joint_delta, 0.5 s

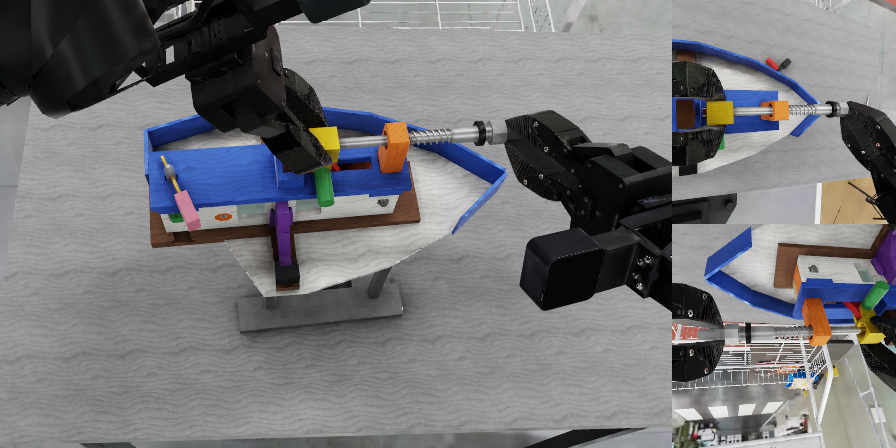R joints -51 -90 67 -142 -3 33 12, 494 -239 295, 79 34 -51, 53 4 85, 12. L joints -87 25 -74 -95 49 67 -46, 485 -51 294, 2 -51 -86, -100 -5 0, 24. Camera 153 3 867, 40 -10 -91, -6 -99 8

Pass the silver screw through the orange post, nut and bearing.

R499530500477512549508488 L500499500501500500500476
